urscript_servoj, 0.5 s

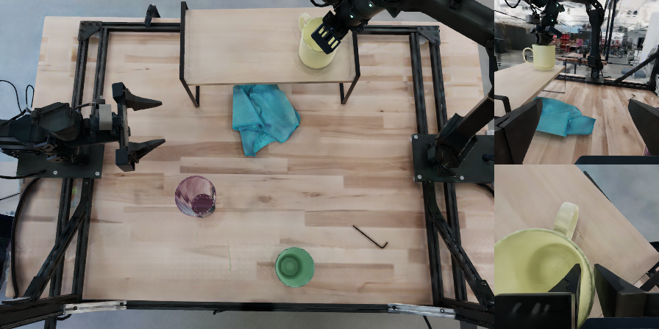R joints -39 96 90 -60 -1 1, 247 -154 216, 24 31 -92, 77 -64 -2, 12. L joints -2 1 1 1 -11 -3, 23 217 204, 15 -99 0, -99 -15 6, 80. Camera -263 23 1019, 23 0 -97, 1 -100 0
servoj([-0.6881, 1.6802, 1.5662, -1.0546, -0.0121, 0.0100]) # right
rq_move(218) # right
servoj([-0.0335, 0.0203, 0.0132, 0.0099, -0.1895, -0.0589]) # left
rq_move(0) # left

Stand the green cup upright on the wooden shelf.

servoj([-0.6832, 1.6495, 1.6077, -1.1221, -0.0054, 0.0122]) # right
rq_move(129) # right
